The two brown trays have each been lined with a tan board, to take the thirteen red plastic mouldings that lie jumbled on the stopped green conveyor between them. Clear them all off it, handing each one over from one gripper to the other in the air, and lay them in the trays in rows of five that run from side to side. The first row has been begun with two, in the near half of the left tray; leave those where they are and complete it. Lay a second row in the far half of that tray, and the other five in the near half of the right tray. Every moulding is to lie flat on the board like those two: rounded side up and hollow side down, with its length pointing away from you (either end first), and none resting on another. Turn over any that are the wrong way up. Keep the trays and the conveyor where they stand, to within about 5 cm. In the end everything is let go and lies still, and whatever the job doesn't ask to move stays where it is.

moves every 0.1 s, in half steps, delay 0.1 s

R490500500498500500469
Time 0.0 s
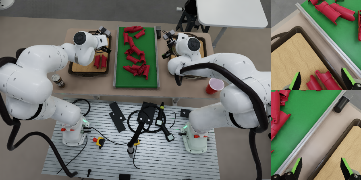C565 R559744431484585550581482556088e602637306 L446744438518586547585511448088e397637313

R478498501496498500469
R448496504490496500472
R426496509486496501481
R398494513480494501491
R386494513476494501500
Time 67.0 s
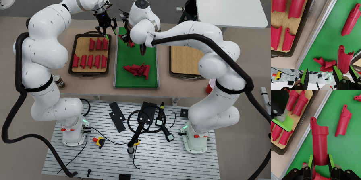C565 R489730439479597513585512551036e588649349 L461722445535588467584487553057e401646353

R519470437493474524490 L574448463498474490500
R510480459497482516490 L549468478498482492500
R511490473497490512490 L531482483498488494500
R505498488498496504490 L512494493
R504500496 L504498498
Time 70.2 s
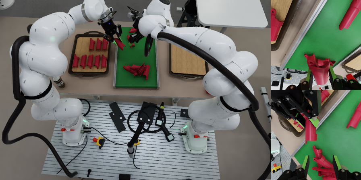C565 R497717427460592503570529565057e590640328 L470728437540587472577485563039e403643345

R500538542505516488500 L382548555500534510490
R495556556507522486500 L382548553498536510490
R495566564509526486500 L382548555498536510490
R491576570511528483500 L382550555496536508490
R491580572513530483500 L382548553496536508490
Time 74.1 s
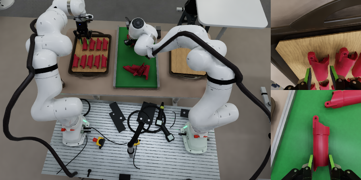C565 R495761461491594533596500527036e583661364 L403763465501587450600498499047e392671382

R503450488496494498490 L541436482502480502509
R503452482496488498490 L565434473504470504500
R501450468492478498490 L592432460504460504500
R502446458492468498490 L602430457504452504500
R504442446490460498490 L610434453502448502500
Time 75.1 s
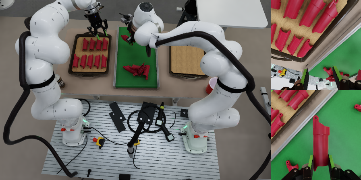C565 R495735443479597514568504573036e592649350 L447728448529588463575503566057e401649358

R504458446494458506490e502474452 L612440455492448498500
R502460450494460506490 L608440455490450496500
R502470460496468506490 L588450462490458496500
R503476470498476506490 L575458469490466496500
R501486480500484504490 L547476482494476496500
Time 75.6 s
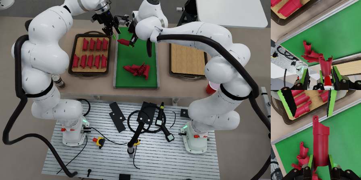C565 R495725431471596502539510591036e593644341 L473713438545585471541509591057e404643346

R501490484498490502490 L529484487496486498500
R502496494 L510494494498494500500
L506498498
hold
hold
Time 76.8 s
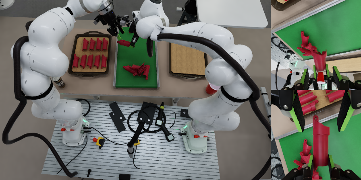C565 R495723429469595500533511594036e593643338 L479712435548583473533511594057e405642343

L529550483
L523544485
L519532487
L512518493
L508514496
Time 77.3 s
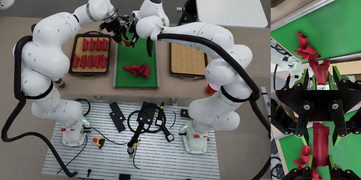C565 R495723429469595500533511594036e593643338 L485722432549583473534510594057e407642343

L502506498500500500460
L500502498500500500460
L500500498500500500460
L500500498500500500460
L500500498500500500461
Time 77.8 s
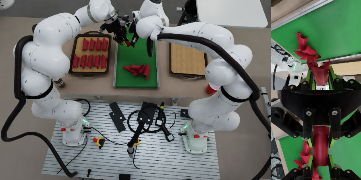C565 R495723429469595500533511594036e593643338 L486723432549583473534510594039e407642343

L500500498500500500461
R500500500500500500521 L500500498500500500461
R500500500500500500521
R502490502500500500521 L488502503
R504482502500500500514 L474504509
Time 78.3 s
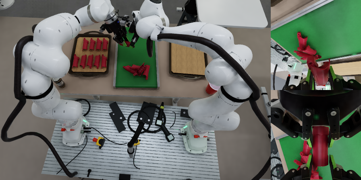C565 R495723429469595500533511594047e593643338 L486723432549583473534511594039e407642343

R512470497500500500506 L453510518502508500490
R516462495 L441516519504514502490
R532470495500504498500 L417526530506526504490
R544484494500508496500 L400534539510534506490
R570504495502512496500 L382540547508542506490
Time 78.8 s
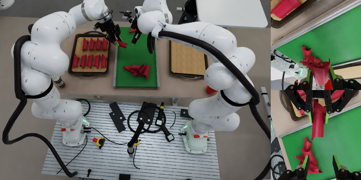C565 R500716429470595501536511593057e591641331 L471727436544585471546507588039e405643346

R586510492504516496500 L378542548508546504490
R602516489504520496500 L378542546506548504490
R604520487504522496500 L374544548506548504490
R606526489502522496500 L376542546504548502490
R606528491504520496500 L376542548504548500490
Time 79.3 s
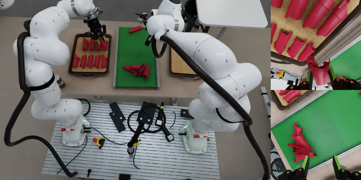C565 R524719427475597507551507585057e584639312 L439739447527588462579503562039e400649358

R604528491504520496500 L374544548500548500490
R604528489506522496500 L374542548498550500490
R600526489506522498500 L378542548496550500490
R596526490506520498500e504504462 L378542550496548498490
R580522490504516498500e509502474 L394534541496540498490
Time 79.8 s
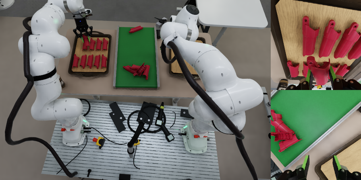C565 R551726425481597515568502574057e580641299 L407750459509588454598501521039e395660373

R564518493504512498500 L412528536494532498490
R540510496504508500500 L443516523496522500490
R526506497502506500500 L463510516496514500490
R508502498 L484504507500506500490
L492500502
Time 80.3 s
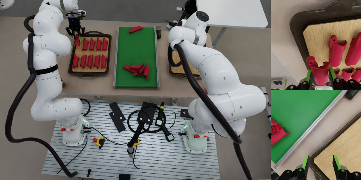C565 R563729424483597519574500567057e581641295 L391756465500586450600500499039e391670381

hold
hold
hold
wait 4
L498514500
L500526500
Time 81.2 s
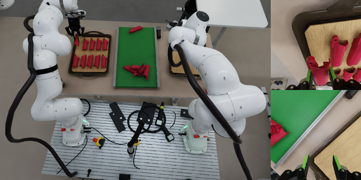C565 R563729424483597519574500567057e581641295 L390756465499587450600500498039e391670382

L500540500
L500544500
L500536500
L500530500
L500516500
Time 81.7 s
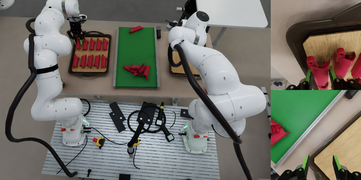C565 R563729424483597519574500567057e581641295 L390766465500587450600500499039e391672383

L498510500
L500506500
L502504500
L502502500500500500514
L502500500500500500507
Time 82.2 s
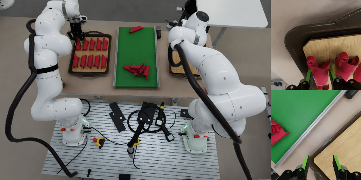C565 R563729424483597519574500567057e581641295 L390767465499587450600500499039e391672383

L502500500500500500507
hold
L500486500
L498472500
L506454502500500498511
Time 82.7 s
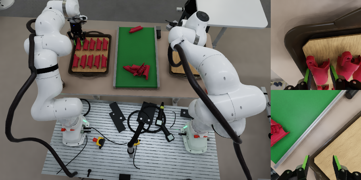C565 R563729424483597519574500567057e581641295 L390766465499587450600500499046e391672383

L512448503502502496511
L547456514508512490509
L573466521513518483500
L608478531519526479500
L620484535523530475500
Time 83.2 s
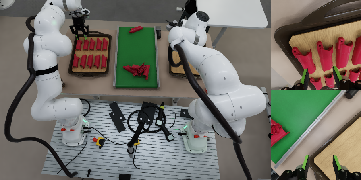C565 R563729424483597519574500567057e581641295 L402756469503590457599491488057e394668380

L626490538525532475500
L626494538527532475500
L626496540527534477500
L626496538527534479500
L626494540529534483500
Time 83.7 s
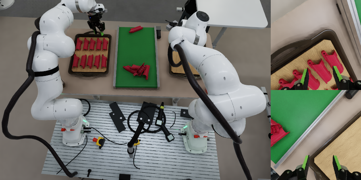C565 R563729424483597519574500567057e581641295 L435753479513596477587477455057e399666378

L628496542531534483500
L628498542531534483500
L628496540529534485500
L624494542531534487500
L624494544532534491500
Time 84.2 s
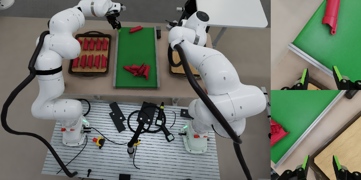C565 R563729424483597519574500567057e581641295 L468752490524597498564483425057e407668379

L606496537528528493500
L590498534524524495500
L555496524516516495500
L535496514510510498500
L512498507504504500500
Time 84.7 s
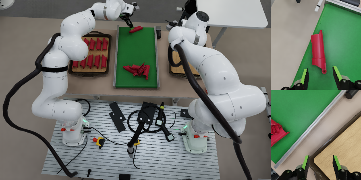C565 R563729424483597519574500567057e581641295 L492751498531594513546497411057e414675383

L504498504
hold
hold
hold
L500512504
L502526506500500502500
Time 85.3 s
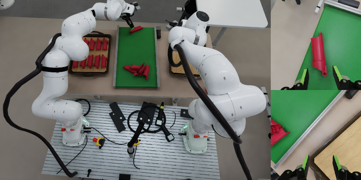C565 R563729424483597519574500567057e581641295 L493751498531594513545498411057e415676383

L506542508
L510546508
L510538506
L506530506
L502516504
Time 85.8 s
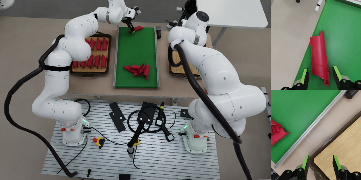C565 R563729424483597519574500567057e581641295 L494761499530594513545498411057e416680385

L502510502
L500504502502502502460
L502502502500502502460
L502500502500500500460
L500500500500500500460
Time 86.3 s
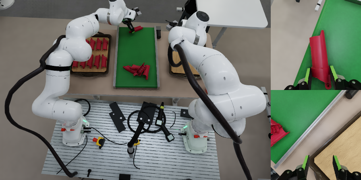C565 R563729424483597519574500567057e581641295 L494763500529595514544499410042e417681386

L500500500500500500461
L500500498500500500461
L500486498500500500461
L498472498
L500450490
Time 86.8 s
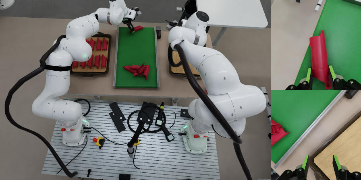C565 R563729424483597519574500567057e581641295 L494761500530595514544499410039e417680385

L499442480500498500490
L509440442504494500490
L518446407508492500490
L524454377512490499490
L524460371512488499490
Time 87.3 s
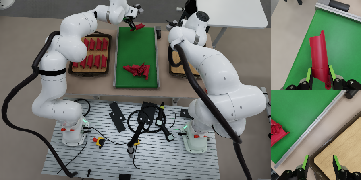C565 R563729424483597519574500567057e581641295 L497747487529594519548503412039e415665374

R494496502498506502500 L524468369512488497490
R488494503496514504500 L528470369512488497490
R472486505490532508500 L526472369512488497490
R460482508484546511500 L526472369514488499490
R449474512480556511500 L526470371514488499490
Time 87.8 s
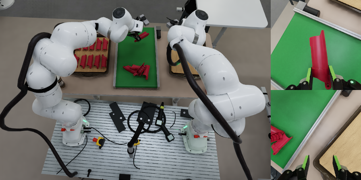C565 R560727424482597517585506553057e580641295 L505738453528591531557511418039e414645347

R445472515479564513500 L526470371514488497490
R445472515479566513500 L523474387512490497490
R445474515477566513500 L519478399510490498490
R443472515476564511500e504496540 L513486435506494498490
R441472515476564511500e508494542 L508490460506496500490
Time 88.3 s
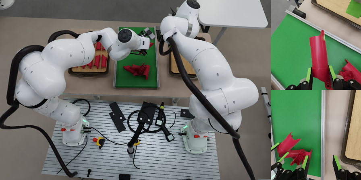C565 R546720427479597510597522494057e577641302 L512731424526587542564517425039e411639325

R443472515476564509500 L501500486
R445474513474564507500 L502500496
R451474512476560505500
R454476512478552505500
R468484509486536503500
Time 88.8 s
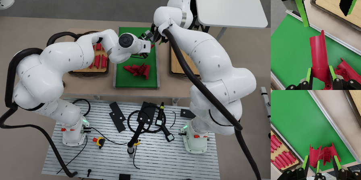C565 R532713429475597502575521437057e578641311 L512730420525586544565518427039e410638321

R478490507490522502500
R492496504496510500500
R496500502
hold
hold
